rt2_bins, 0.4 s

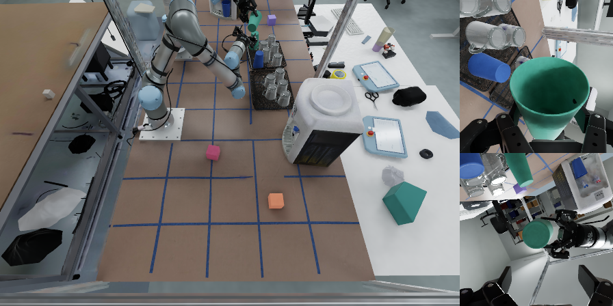R 532 98 309, 34 94 0, -86 31 39, 87. L 573 246 288, 57 -65 -50, 47 -23 85, 71. Camera 432 -1123 1004, -2 48 -88, 100 0 -2

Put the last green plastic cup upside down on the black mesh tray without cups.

0 128 128 128 128 128 128 0 123 110 135 121 135 122 164
